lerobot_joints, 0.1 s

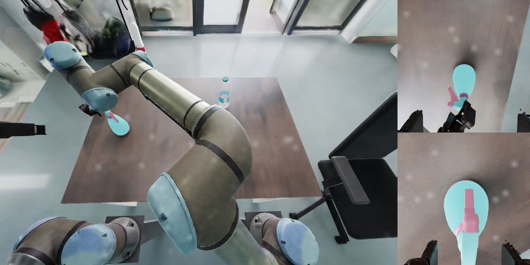R joints 135 -45 50 -111 -89 -5, 507 398 204, 16 20 -97, -78 62 0, 63. L joints 81 -139 114 -94 -87 -8, 272 414 426, 48 -1 -88, -1 100 -1, 87. Camera 81 -4 754, 48 -3 -88, -3 -100 2
{"right_j1.pos": 134.9, "right_j2.pos": -45.3, "right_j3.pos": 50.3, "right_j4.pos": -110.5, "right_j5.pos": -89.0, "right_j6.pos": -5.4, "right_grip.pos": 72, "left_j1.pos": 81.4, "left_j2.pos": -138.9, "left_j3.pos": 113.9, "left_j4.pos": -94.3, "left_j5.pos": -86.9, "left_j6.pos": -7.6, "left_grip.pos": 99}

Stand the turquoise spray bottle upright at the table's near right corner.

{"right_j1.pos": 134.9, "right_j2.pos": -44.5, "right_j3.pos": 50.5, "right_j4.pos": -111.5, "right_j5.pos": -89.1, "right_j6.pos": -5.4, "right_grip.pos": 71, "left_j1.pos": 81.4, "left_j2.pos": -138.9, "left_j3.pos": 113.9, "left_j4.pos": -94.3, "left_j5.pos": -86.9, "left_j6.pos": -7.6, "left_grip.pos": 99}
